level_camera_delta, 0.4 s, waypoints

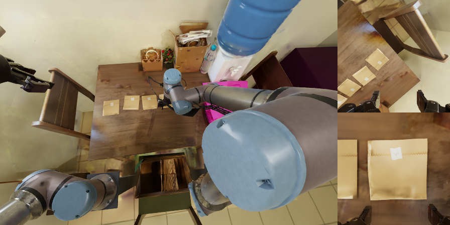R 30 744 366, 0 100 0, 99 0 14, 88. L -397 343 264, -3 89 46, -82 -29 50, 62. Camera 769, 3 91 41, 100 -3 0

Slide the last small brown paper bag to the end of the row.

R589380554509528511500 L500500500500500500499
